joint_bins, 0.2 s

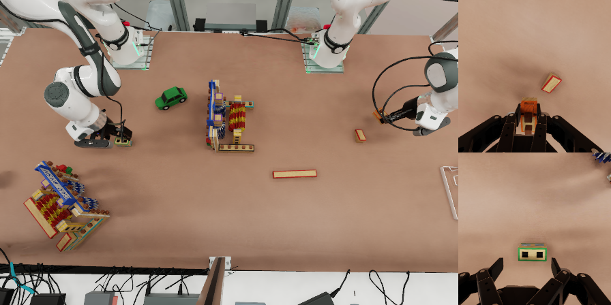R joints 5 14 3 -137 0 150 9, 490 -451 76, -2 1 -100, -3 -100 -1, 87. L joints 17 6 5 -137 0 129 -5, 406 681 127, -20 -7 -98, 42 -91 -2, 32. Camera 839 24 935, -32 0 -95, -1 100 0

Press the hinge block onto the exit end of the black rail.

128 128 128 128 129 128 128 254 122 132 123 133 127 127 122 0
